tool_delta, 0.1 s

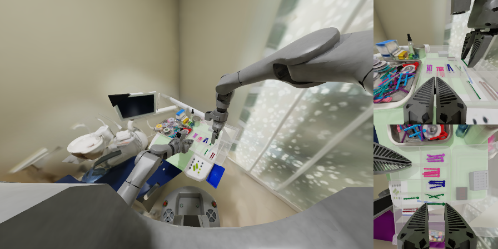R 201 531 539, 1 100 0, 60 0 80, 54. L 37 552 545, 52 47 71, 81 -1 -59, 2. Base. Camera 586, 0 59 81, 100 0 0

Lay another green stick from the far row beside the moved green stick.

R501500499500500500495 L500500500500500500498 B500500500
